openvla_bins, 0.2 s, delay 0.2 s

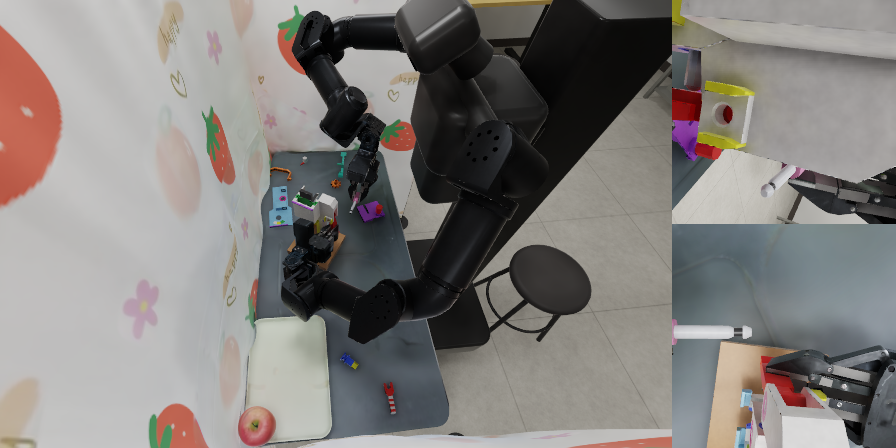R 65 -87 961, -15 73 67, -94 -32 14, 15. L -8 18 982, 50 -54 68, 87 28 -41, 10. Camera 956, 0 -56 -83

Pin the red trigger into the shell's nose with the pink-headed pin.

124 128 129 128 132 129 0 128 128 128 128 128 128 0
